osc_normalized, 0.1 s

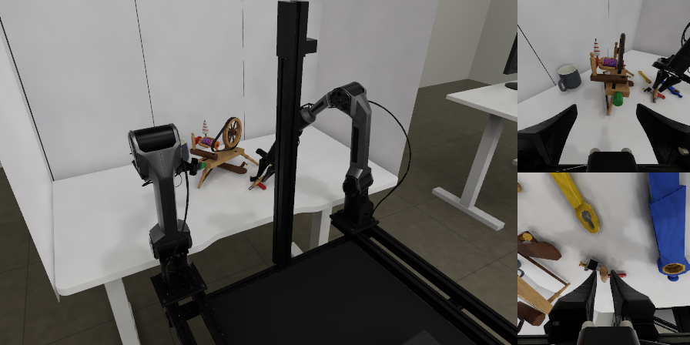R 286 -109 32, 11 49 -87, -89 -33 -30, 20. L 328 165 140, 65 -64 -41, -71 -71 -1, 100. Camera -711 420 705, 77 -40 -50, -46 -89 0

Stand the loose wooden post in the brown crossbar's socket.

[0.000, 0.000, 0.000, 0.000, 0.000, 0.000, 1.00, 0.000, 0.000, 0.000, 0.000, 0.000, 0.000, -1.00]
